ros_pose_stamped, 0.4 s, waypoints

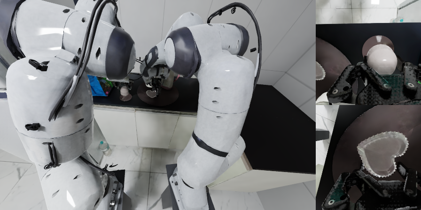R 588 -104 35, 0 0 -100, 97 26 0, 77. L 578 137 73, 0 0 -100, 17 98 0, 65. Camera -114 8 611, 69 -14 -71, -13 -99 7
right_pose: {position: {x: 0.5885, y: -0.1039, z: 0.0350}, orientation: {x: -0.610, y: -0.792, z: 0.001, w: 0.001}}
right_gripper: {position: 0.0767}
left_pose: {position: {x: 0.5780, y: 0.1371, z: 0.0731}, orientation: {x: -0.087, y: -0.996, z: -0.001, w: 0.001}}
left_gripper: {position: 0.0653}

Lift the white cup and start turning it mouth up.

right_pose: {position: {x: 0.5961, y: -0.0789, z: 0.0279}, orientation: {x: -0.636, y: -0.771, z: 0.002, w: 0.002}}
right_gripper: {position: 0.0565}
left_pose: {position: {x: 0.5779, y: 0.1371, z: 0.0731}, orientation: {x: -0.087, y: -0.996, z: -0.002, w: 0.002}}
left_gripper: {position: 0.0247}
